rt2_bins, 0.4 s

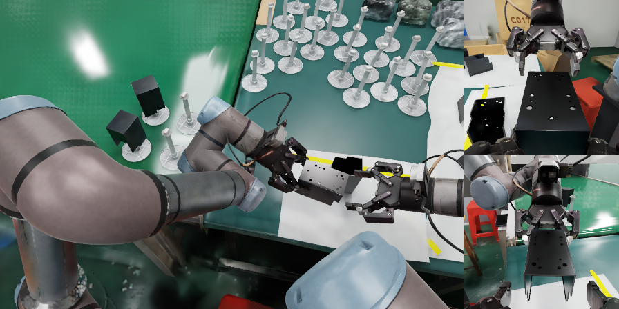R 350 -244 168, 33 80 -50, 92 -38 0, 87. L 390 -153 142, -33 -80 -50, -92 38 0, 63. Camera 9 8 880, 53 4 -85, 2 -100 -4

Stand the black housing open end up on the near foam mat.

0 130 131 125 128 128 128 1 128 128 128 128 128 128 187
